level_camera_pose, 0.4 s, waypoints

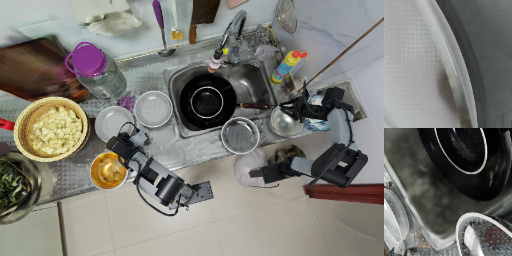R 401 925 317, -73 58 36, 44 80 -41, 26. L -324 1052 205, -40 72 56, 42 69 -59, 46. Camera 1085, 0 97 23, 100 0 0
R600731329427558536544580459026 L419763301460572556542569441046

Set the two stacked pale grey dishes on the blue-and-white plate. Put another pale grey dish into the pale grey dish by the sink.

R563733319424565496564573477026
